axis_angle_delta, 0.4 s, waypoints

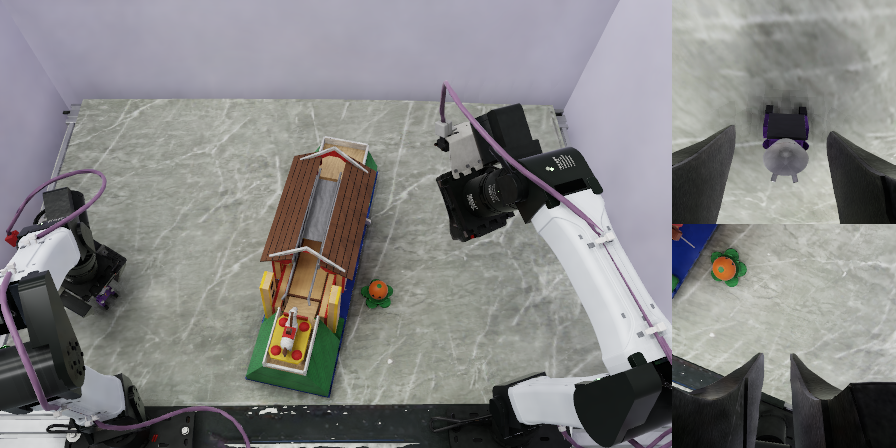R 253 -213 242, 41 22 -89, 43 -90 -2, 19. L 241 401 39, 17 30 -94, 89 -46 1, 67. Camera -189 9 974, 52 -4 -85, -2 -100 3

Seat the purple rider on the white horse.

right position: 0.0 0.0 0.0; rotation: 0.50 -0.77 0.39 0.1; gripper: 2.0
left position: 0.0 -0.4 0.2; rotation: -0.88 0.45 -0.13 17.0; gripper: 6.8
